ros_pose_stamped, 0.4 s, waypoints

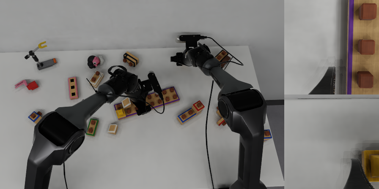R 552 -217 26, 50 0 -87, 0 -100 0, 41. L 366 -28 29, 9 -27 -96, -96 -26 -1, 82. Camera 5 1 853, 43 -3 -90, -6 -100 1
right_pose: {position: {x: 0.5523, y: -0.2170, z: 0.0257}, orientation: {x: -0.967, y: 0.002, z: -0.256, w: 0.001}}
right_gripper: {position: 0.0408}
left_pose: {position: {x: 0.3664, y: -0.0276, z: 0.0286}, orientation: {x: 0.786, y: -0.601, z: 0.118, w: 0.080}}
left_gripper: {position: 0.0822}

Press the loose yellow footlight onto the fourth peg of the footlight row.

right_pose: {position: {x: 0.5570, y: -0.2217, z: 0.0144}, orientation: {x: -0.967, y: 0.006, z: -0.254, w: -0.001}}
right_gripper: {position: 0.0397}
left_pose: {position: {x: 0.3626, y: -0.0204, z: 0.0490}, orientation: {x: 0.793, y: -0.594, z: 0.108, w: 0.082}}
